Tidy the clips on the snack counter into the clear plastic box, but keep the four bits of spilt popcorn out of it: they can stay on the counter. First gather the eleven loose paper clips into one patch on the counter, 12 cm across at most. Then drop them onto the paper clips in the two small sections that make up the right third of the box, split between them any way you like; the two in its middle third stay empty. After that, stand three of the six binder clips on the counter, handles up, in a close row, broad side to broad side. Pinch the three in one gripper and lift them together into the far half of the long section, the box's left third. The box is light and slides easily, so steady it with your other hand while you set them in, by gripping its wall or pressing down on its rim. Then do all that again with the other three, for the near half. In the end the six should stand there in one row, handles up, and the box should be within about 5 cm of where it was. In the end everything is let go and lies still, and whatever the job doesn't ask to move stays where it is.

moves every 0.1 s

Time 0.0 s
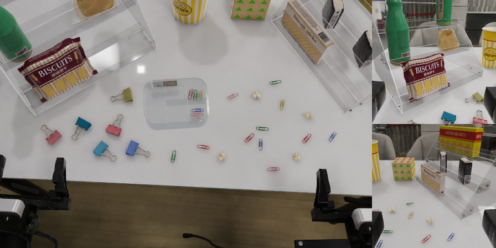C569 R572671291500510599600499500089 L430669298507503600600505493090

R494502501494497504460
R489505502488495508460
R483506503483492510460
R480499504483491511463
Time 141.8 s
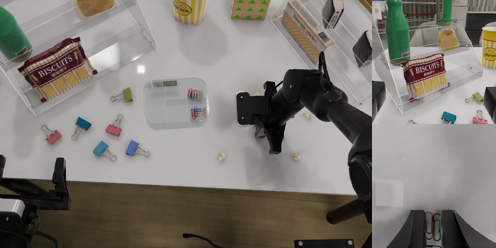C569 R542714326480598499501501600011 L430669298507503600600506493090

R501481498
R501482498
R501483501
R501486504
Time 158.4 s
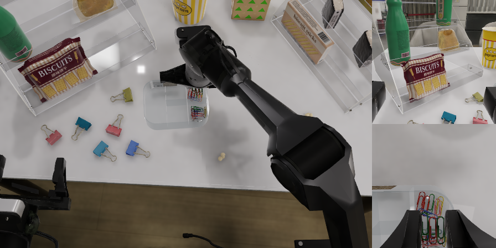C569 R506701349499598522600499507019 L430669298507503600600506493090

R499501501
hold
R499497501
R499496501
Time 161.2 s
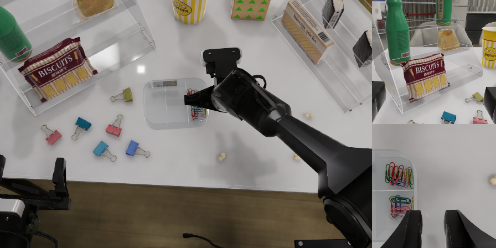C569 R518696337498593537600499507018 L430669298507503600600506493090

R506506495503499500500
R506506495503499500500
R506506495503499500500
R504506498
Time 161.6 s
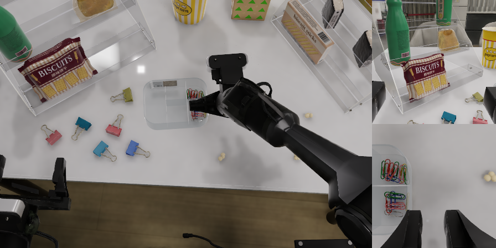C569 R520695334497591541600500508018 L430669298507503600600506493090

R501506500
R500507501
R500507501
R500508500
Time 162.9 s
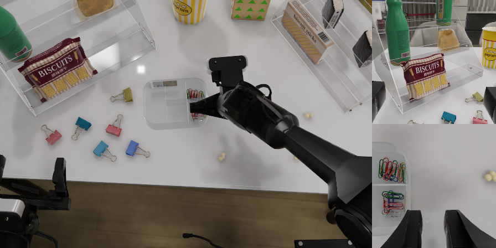C569 R520697334497591542600499508018 L430669298507503600600506493090

L503499501495502506460
L506498503490504512460
L509496504486507517466
L511487504487509519485
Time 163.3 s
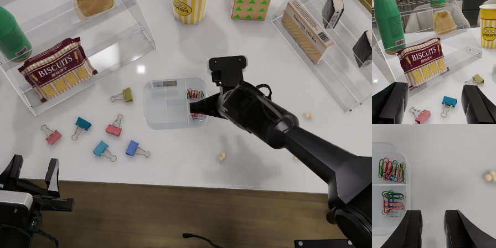C569 R520697334497591542600499508018 L432673298510517598598515487045

L512484505489510518495
L513486506489511518500
L514489507488512517500
L514491507488512517500
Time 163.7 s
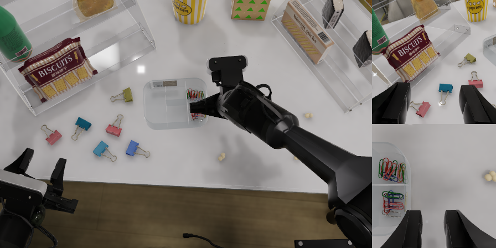C569 R520697334497591542600499508018 L436673300517535592591530471043

L514494507488512516500
L514496507487512516500
L513498508487512516500
L513500508487512516500
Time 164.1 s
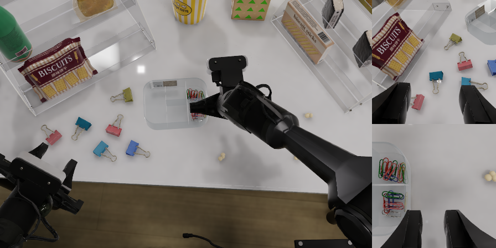C569 R520697334497591542600499508018 L441676301521553582579539454043

L512501507488512516500
L511502507488512516500
L510503507488513516500
L509504507487513516500
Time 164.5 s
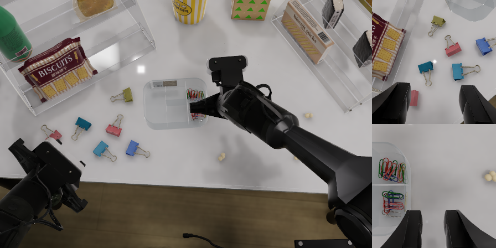C569 R520697334497591542600499508018 L444681303520569569564544437043

L509505506487513516500
L510506505487512515500
L510506504487512515500
L509506505487513516500
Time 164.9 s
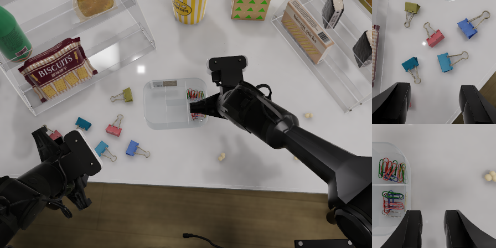C569 R520697334497591542600499508018 L448687304516583554546542422043

L508505505488513517500
L507506504488513517500
L507506504488513517500
L506506504488514517500
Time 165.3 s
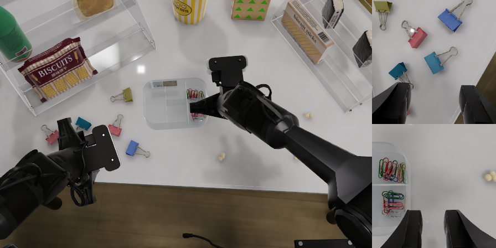C569 R520697334497591542600499508018 L452692306509591540526537411043

L506506504488514518500
L506506503488515518500
L506505503488515519500
L506504503488515519500
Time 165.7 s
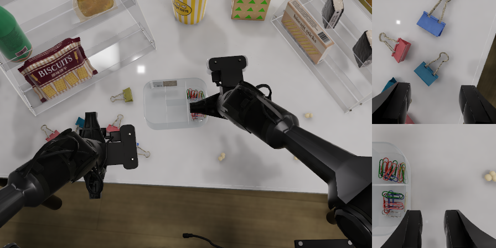C569 R520697334497591542600499508018 L456698308498596527504527404043

L506503503489515519500
L506502503489515519500
L506499503490515519500
L506497503491516520500
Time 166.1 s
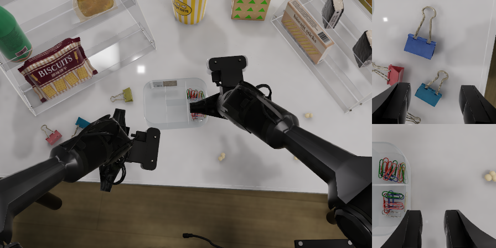C569 R520697334497591542600499508018 L462703310487597519482516403043

L505494502491516521500
L504491502492516521500
L497486500495510516500
L491482498497505511500
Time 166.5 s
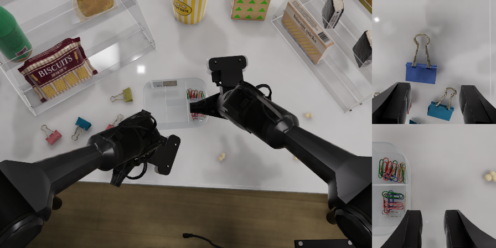C569 R520697334497591542600499508018 L467707311477596515464506407043

L487480496499500508500
L487479496500499507500
L487479496500498507500
L489482500500498507500
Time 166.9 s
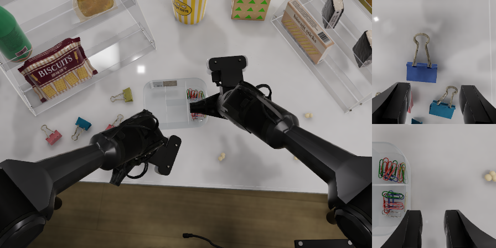C569 R520697334497591542600499508018 L467706312475596516463505407043

L491486502500498506500
L493491503499498505500
L492494500498498505500
L491496500498498505500
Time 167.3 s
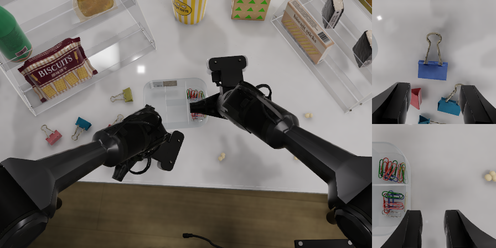C569 R520697334497591542600499508018 L469705314475595517462507408043

L490497500498498505500
L491497502498498505500
L492497503498498505500
L492496502498498505500
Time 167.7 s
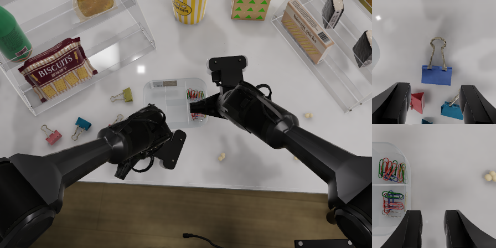C569 R520697334497591542600499508018 L469707315474595517462506408043

L491494500498498504500
L489493498498498504500
L489493497499497504500
L489493497499497504500
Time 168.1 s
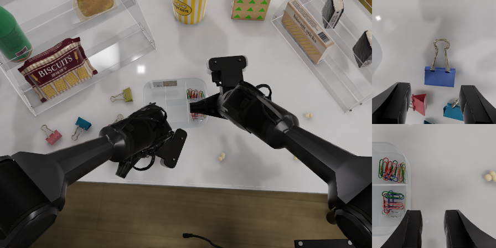C569 R520697334497591542600499508018 L470707316474595517461506408043

L489493497499497504500
L490493497499497504500
L492494497499498503500
L495495498
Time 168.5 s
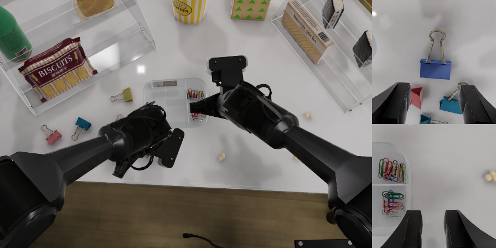C569 R520697334497591542600499508018 L468706315471594515463504407043

L497497499
L499498500
hold
hold
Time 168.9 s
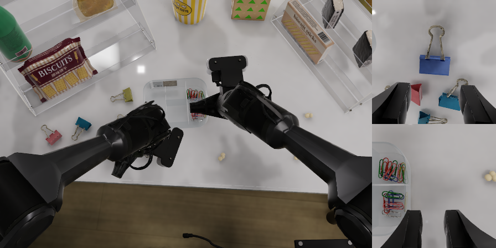C569 R520697334497591542600499508018 L467705315471594515463504407043

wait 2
L505507499499500501500
L509514499498500501500
L509519499497499502500
L510523498496500502500
L508520498497501501500
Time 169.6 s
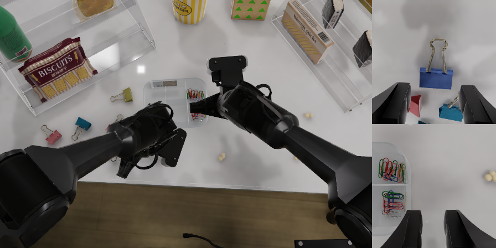C569 R520697334497591542600499508018 L468710316468594512465500406043

L507517498
L507512498499501499495
L506508498500501499495
L505506497500501499495
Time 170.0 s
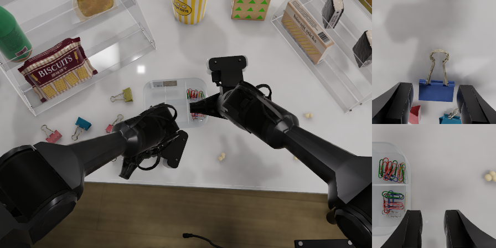C569 R520697334497591542600499508018 L469712316467594511465499406038

L505505498500501499495
L504504498499501499495
L503504497499501500495
L503504498499501500495
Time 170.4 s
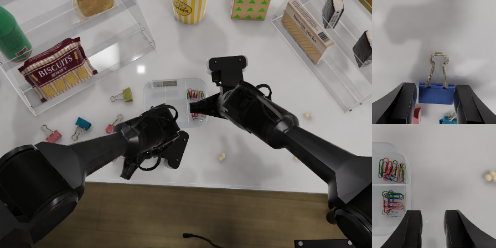C569 R520697334497591542600499508018 L470713315468594512465499406032

L503503498500501499495
L502502499500501499495
L501502499500501499495
L501502499500500500495
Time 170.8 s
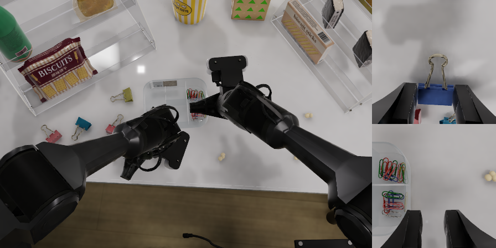C569 R520697334497591542600499508018 L470713315468594512464499407031

L501491499502500498508
L500481498505500497500
L499482499504500497500
L498486500503499498500
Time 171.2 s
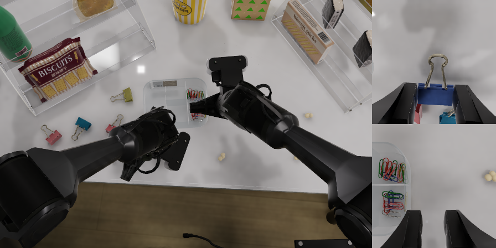C569 R520697334497591542600499508018 L471710315471595515463503407031

L497492501
L497495501
L497495501
L498495501
L498495501
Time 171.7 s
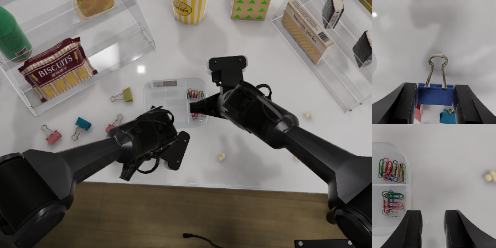C569 R520697334497591542600499508018 L471709315472595515463504407031

L497497501
L497498500
L497499500
L497499500
